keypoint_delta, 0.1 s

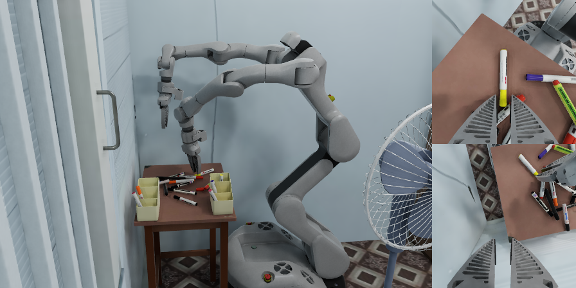R -281 642 2061, -8 100 -5, -10 -6 -99, 32. L -101 832 1877, 15 98 13, 66 0 -75, 26. Camera 870, 0 34 94, 100 0 0

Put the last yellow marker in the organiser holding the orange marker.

R500500500500500500500500500 L504513504497499504504499498
